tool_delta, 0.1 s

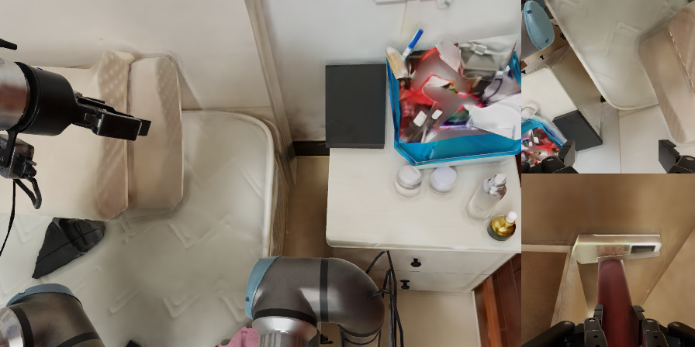R -85 1238 294, 6 62 78, -100 0 7, 34. L -285 446 351, 27 87 41, -86 2 51, 87. Camera 1356, -17 87 47, 98 19 0

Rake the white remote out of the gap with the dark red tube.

R498495504503501501466
